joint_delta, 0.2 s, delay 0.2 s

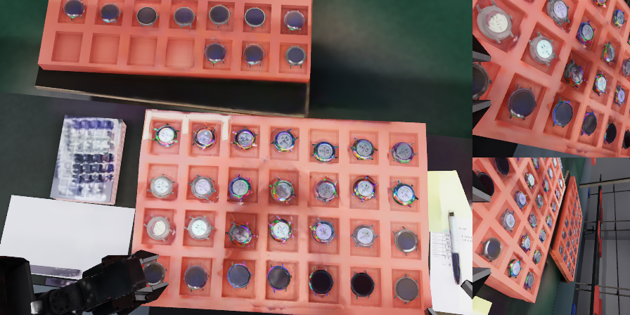R joints 78 -41 -29 -121 -37 -28 31, 207 -323 156, 75 60 -29, 63 -78 0, 69. L joints -1 99 -50 -152 49 21 8, 196 166 107, 29 -55 -78, -89 -45 -1, 42. Camera 212 23 948, 24 2 -97, 10 -99 0

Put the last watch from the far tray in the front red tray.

R500500500500500500500501 L506484496515488503494512
